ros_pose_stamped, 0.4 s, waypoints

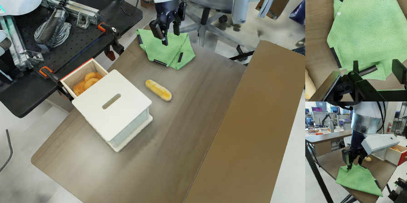R 521 241 66, 21 2 -98, 2 100 2, 57. Camera 803 -166 558, -30 34 -89, 75 67 0
pose: {position: {x: 0.5210, y: 0.2412, z: 0.0658}, orientation: {x: 0.010, y: 0.994, z: 0.009, w: 0.106}}
gripper: {position: 0.0571}

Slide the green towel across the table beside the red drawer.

pose: {position: {x: 0.5095, y: 0.2480, z: 0.0496}, orientation: {x: -0.002, y: 0.996, z: 0.000, w: 0.088}}
gripper: {position: 0.0562}
